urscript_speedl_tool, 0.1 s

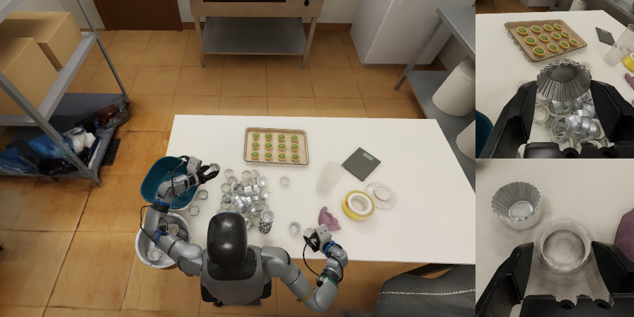R 306 1108 347, -37 61 70, 89 1 46, 60. L -113 911 554, 72 34 61, 70 -32 -64, 52. Camera 1123, -1 83 56, 100 1 0

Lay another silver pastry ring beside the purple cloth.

speedl(in_tool([0.032, 0.001, -0.021, 0.00, 0.00, 0.00]), a=5) # right
rq_move(67) # right
speedl(in_tool([0.031, 0.048, 0.138, -0.03, -0.34, 0.30]), a=5) # left
rq_move(109) # left
